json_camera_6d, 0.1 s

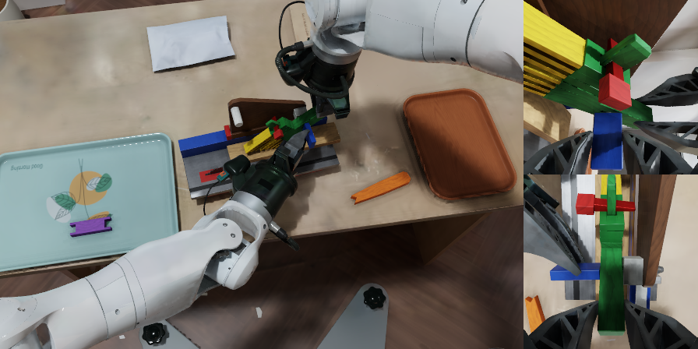R 102 -114 809, -6 45 89, -25 -87 42, 18. L 76 -59 819, 54 -72 44, 8 -47 -88, 21. Camera 824, 0 -43 -90
{"right": {"position": [0.102, -0.114, 0.809], "rotation": [-0.965, 0.201, -0.165, -0.254, -0.870, 0.422], "gripper": 0.018}, "left": {"position": [0.076, -0.059, 0.819], "rotation": [-0.838, -0.510, 0.194, 0.084, -0.472, -0.877], "gripper": 0.021}}

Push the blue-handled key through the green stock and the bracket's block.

{"right": {"position": [0.096, -0.115, 0.806], "rotation": [-0.967, 0.229, -0.110, -0.254, -0.871, 0.421], "gripper": 0.000}, "left": {"position": [0.076, -0.059, 0.819], "rotation": [-0.837, -0.512, 0.195, 0.084, -0.472, -0.877], "gripper": 0.000}}
